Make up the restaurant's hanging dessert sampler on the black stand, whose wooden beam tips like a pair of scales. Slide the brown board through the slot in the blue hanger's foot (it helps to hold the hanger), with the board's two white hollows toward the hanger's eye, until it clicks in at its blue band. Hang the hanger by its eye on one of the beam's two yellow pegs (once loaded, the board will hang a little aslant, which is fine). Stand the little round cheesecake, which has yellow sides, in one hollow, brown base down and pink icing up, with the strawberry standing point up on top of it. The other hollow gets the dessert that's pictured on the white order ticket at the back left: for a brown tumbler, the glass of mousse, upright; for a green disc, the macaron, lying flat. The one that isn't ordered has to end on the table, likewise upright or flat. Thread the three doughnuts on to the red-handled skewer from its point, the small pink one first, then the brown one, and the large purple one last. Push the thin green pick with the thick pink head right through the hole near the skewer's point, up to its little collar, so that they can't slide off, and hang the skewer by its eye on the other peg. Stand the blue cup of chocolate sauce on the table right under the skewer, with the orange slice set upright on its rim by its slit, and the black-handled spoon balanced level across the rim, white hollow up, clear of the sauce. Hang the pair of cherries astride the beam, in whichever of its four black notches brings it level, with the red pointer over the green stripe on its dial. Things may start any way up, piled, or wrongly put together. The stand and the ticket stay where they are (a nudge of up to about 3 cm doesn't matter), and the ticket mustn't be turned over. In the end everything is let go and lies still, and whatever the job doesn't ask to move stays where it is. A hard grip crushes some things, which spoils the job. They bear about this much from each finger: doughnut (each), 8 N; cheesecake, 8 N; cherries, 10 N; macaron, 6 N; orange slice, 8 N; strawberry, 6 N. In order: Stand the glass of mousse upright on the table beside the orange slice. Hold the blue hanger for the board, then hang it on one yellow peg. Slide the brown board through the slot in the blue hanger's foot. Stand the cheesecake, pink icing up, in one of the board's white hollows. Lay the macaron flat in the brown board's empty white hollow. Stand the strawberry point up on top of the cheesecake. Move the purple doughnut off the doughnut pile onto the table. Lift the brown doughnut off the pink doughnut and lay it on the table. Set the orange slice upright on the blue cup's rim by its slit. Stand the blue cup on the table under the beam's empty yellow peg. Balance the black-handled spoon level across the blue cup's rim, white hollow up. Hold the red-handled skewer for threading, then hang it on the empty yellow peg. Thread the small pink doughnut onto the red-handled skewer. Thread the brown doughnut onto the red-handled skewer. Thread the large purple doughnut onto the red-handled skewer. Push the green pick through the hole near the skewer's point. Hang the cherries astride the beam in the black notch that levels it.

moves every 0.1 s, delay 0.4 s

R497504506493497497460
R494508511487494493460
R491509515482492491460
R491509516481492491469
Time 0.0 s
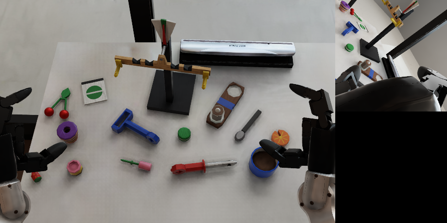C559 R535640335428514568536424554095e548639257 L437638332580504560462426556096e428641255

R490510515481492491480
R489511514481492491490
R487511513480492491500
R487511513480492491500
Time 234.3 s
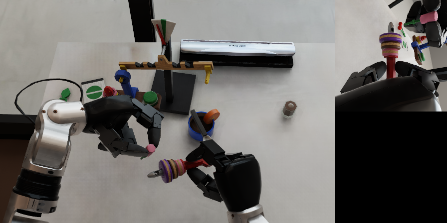C559 R499657320423539550495418557014e550637262 L481637318569495427572523566012e438636282

L507498494493505490492
L506498494493504490492
L504498496495503493492
L501498497498502496492
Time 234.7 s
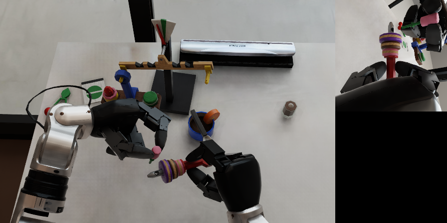C559 R499657320423539550495418557014e550637262 L484637317565482426576521562012e441638282

L500498498
L500497498
L500498498
L500498498
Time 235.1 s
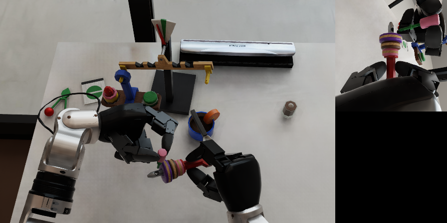C559 R499657320423539550495418557014e550637262 L486637316562473426578519559012e442638282

L500498498
hold
hold
hold
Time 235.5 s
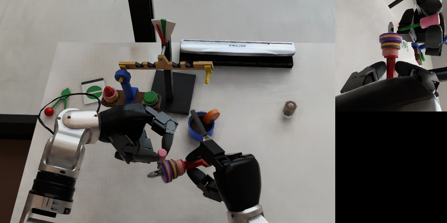C559 R499657320423539550495418557014e550637262 L486637316561473426579518558012e442638282

hold
hold
L500503500500499501492
L499505500500498502492
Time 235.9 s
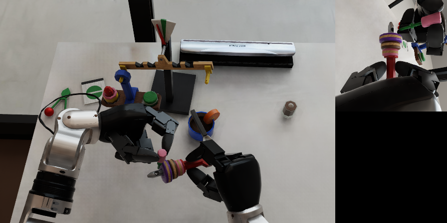C559 R499657320423539550495418557014e550637262 L486636316560472425580517558012e442638282

L499506500500497503492
L499507500500497503492
L499507500500497502492
L499507501
L499507501
L499507501
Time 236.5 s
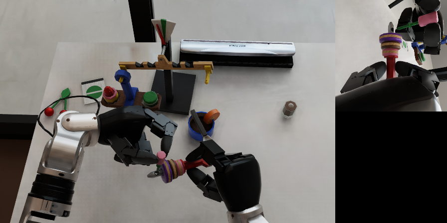C559 R499657320423539550495418557014e550637262 L485638315562472426579518559012e442639281

L499508501
L499509501
L499510501
L499511500
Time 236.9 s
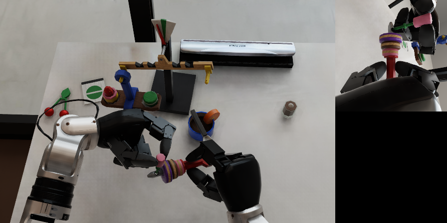C559 R499657320423539550495418557014e550637262 L485639315563472427578519560012e442639280

L499511500
L499511500
L500508500
L500505500
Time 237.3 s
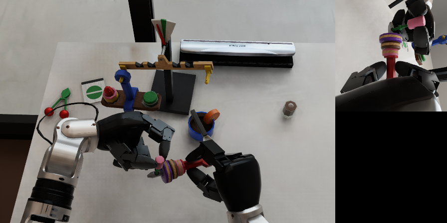C559 R499657320423540550495418557014e550637262 L485642315563473428577519560012e442640280

L501503501
L501502501
L501502501
hold
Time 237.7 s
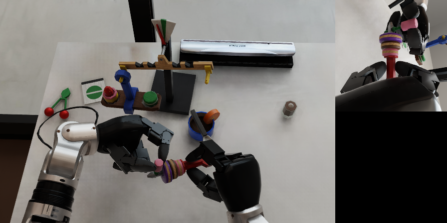C559 R499657320423539550495418557014e550637262 L484644315563473428577519561012e442640279

hold
L500502500
hold
hold
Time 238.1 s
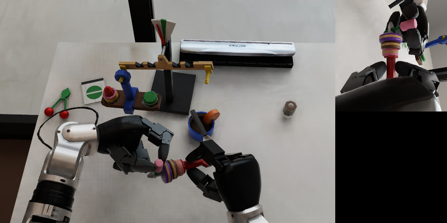C559 R499657320423540550495418557014e550637262 L484645315564473428577519561012e442640279

hold
hold
hold
L500500500500500500520
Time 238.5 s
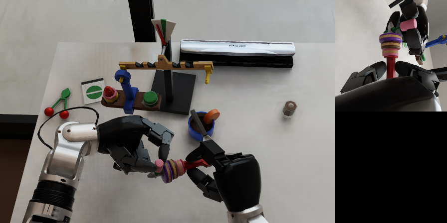C559 R499657320423540550495418557014e550637262 L484645315563473428577519561012e442640279

L500500500500500500520
L500500499500500500513
L500499499500500499510
L500499500500500499508
L500499500500500499506
L500499500500500499505
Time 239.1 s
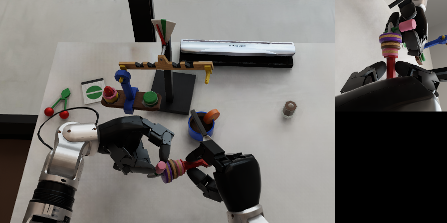C559 R499657320423539550495418557014e550637262 L484645315564473428577520561017e442640279

L500499500500500499505
L500499500500500499505
L500499500500500500505
hold
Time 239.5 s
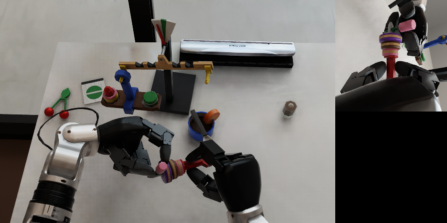C559 R499657320423539550495418557014e550637262 L484645315564473428577520561021e442640279

R500499499506498495491 L501490502
R500498499511495490491 L502480504
R500498499514493486491 L500478505501499503500
R501500498514493485491 L497482505502499505500
R500500497515492485491 L493491504505497512500
R500500497515492485491 L490497505507496517500
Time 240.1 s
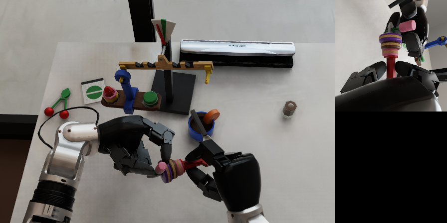C559 R499656320423539551493416554014e550637262 L485644315564473428577520561022e442640280

R501499498515493485491 L487502505509495521500
R501499498515493485491 L487505505509494521500
R501499499515493485491 L486506505509494522500
R501499499515493485491 L486505506509494522500
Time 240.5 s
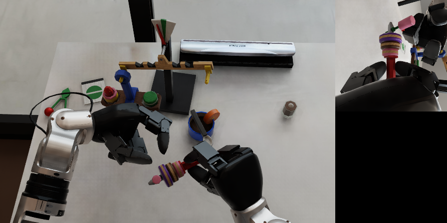C559 R498655320426544551471411534014e552635265 L483638317568484428573524564022e439637281

R501499499515494485491 L485505507509493522500
R502499499515494485491 L485505507509493521500
R501498499515493485491 L484506507509493521500
R501497499516493485491 L484505507510493522500
